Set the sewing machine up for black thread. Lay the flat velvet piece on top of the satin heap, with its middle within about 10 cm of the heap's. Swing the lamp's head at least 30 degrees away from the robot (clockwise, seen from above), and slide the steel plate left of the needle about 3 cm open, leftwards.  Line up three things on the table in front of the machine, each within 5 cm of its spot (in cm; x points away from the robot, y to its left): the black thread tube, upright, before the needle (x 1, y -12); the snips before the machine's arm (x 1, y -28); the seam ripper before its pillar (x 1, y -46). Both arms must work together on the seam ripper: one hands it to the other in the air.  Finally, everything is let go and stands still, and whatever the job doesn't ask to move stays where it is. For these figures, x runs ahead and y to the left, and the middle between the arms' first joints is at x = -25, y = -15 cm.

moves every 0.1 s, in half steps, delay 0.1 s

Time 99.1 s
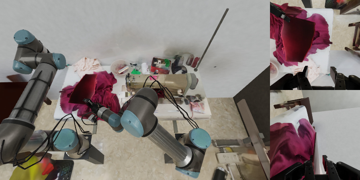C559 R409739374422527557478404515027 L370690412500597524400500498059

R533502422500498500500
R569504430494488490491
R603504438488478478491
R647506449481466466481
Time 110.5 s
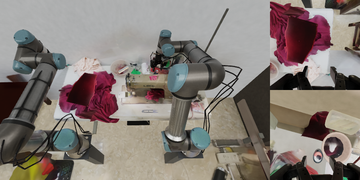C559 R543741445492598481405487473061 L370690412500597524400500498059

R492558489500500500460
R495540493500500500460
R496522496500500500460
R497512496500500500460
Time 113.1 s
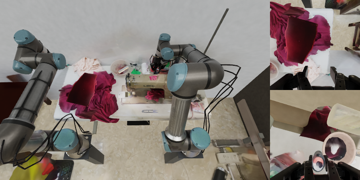C559 R544742444492598481405487473032 L370690412500597524400500498059

R520404514
R518408513
R513430509
R510450507
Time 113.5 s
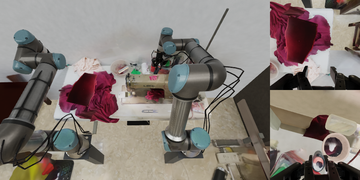C559 R545733446492598481405487473032 L370690412500597524400500498059

R507466504
R505478503
R504484502
R502486501
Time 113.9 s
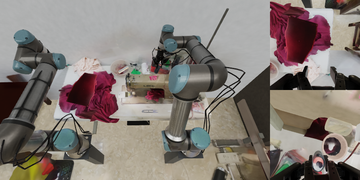C559 R546729446492598481405487473032 L370690412500597524400500498059

R502490501
R502492501
hold
hold
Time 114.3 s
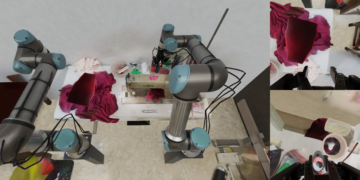C559 R546728446492598481405487473032 L370690412500597524400500498059

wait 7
R494476495500504500490
R487448491500508500490
R475398483500516500490
R464354477500520500490
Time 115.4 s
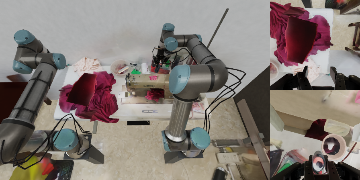C559 R546725446491598482404487475032 L370690412500597524400500498059

R456322471500526500490
R452300467500528500490
R445296450500532500490
R439296434500534500490
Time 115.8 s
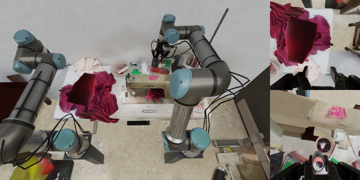C559 R541704443490598483402487485032 L370690412500597524400500498059

R432318399500536500490
R427342369500536500490
R425382339500536500490
R425416316500534500490
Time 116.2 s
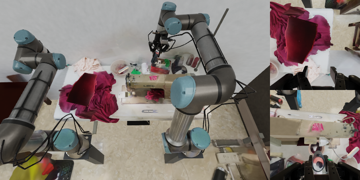C559 R532683431487598485401487500032 L370690412500597524400500498059

R424450300500534500490
R424472291500532500490
R421502292500530500490
R419528298500528500490
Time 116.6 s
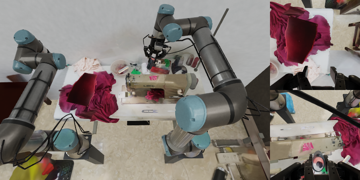C559 R523677407485598486402487514032 L370690412500597524400500498059

R414566315499522502490
R411598330499518502490
R411632357499512502490
R413654375500508500490
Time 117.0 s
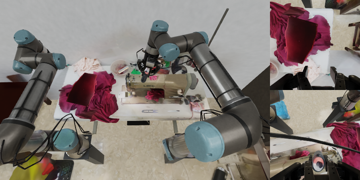C559 R514683388484598487403487522032 L370690412500597524400500498059

R414670391
R414680400
R416684408
R418686414
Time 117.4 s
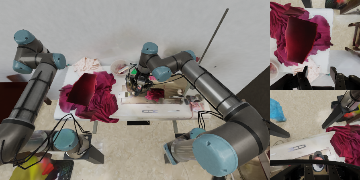C559 R502706373484598488404487524032 L370690412500597524400500498059

R428678430
R438670446
R452652467
R463640484
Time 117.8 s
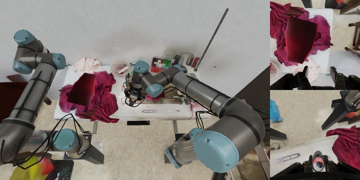C559 R494727366484598488404487525032 L370690412500597524400500498059

R473622495
R480610503
R487584504
R492562503
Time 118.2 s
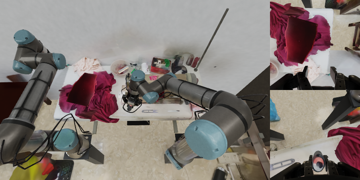C559 R491742365484598488404487525032 L370690412500597524400500498059

R495542502
R497526501
R498518499
R498512499
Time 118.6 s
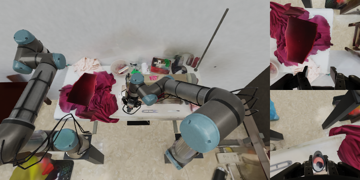C559 R490746366484598488404487525031 L370690412500597524400500498059

R498508499
R498504499
hold
hold
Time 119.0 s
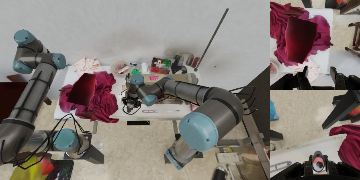C559 R490748365484598488404487525031 L370690412500597524400500498059

hold
R500502500
R500504500
R500504500
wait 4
R500502500
R501504498
hold
hold
